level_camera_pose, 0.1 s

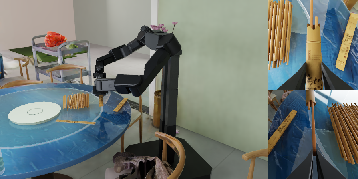R -278 678 1988, 8 61 -79, -100 0 -10, 6. L -240 680 1737, -9 77 63, 99 0 14, 28. Base. Camera 813, 0 34 94, 100 0 0
R430669747508561421400500490006 L440670684491577563599500514028 B500500500

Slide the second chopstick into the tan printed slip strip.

R432670740508561421401501490000 L440670684491577563599500514022
